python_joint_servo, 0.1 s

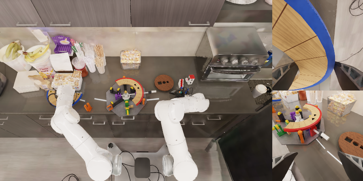R joints -137 108 47 -109 -175 -43 83, 471 -187 176, 48 62 -61, 79 -61 0, 77. L joints 149 49 -92 -59 -25 -5 -49, 463 627 53, 6 49 -87, -99 11 0, 60. Camera -111 26 1234, 51 1 -86, 1 -100 -1
right.servo_j([-2.395, 1.883, 0.813, -1.909, -3.051, -0.758, 1.444])
right.gripper.move(0.077)
left.servo_j([2.602, 0.857, -1.608, -1.028, -0.437, -0.081, -0.854])
left.gripper.move(0.060)

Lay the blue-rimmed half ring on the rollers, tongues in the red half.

right.gripper.move(0.078)
left.servo_j([2.363, 0.836, -1.519, -1.265, -0.371, -0.038, -0.858])
left.gripper.move(0.019)
